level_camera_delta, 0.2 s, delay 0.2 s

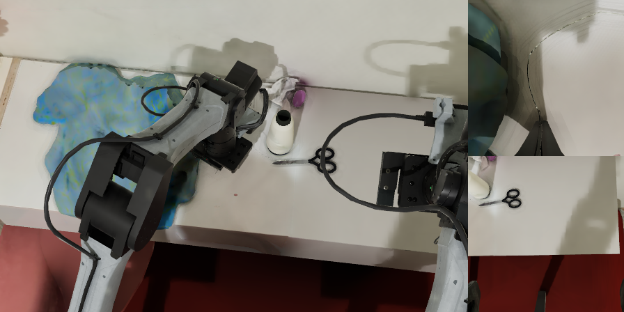R 254 714 301, 4 88 47, 99 1 -12, 98. L -26 1011 460, 0 100 -1, 84 0 -55, 1. Camera 1024, 0 90 43, 100 0 0

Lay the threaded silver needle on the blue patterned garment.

R500500500 L484443499498501501499
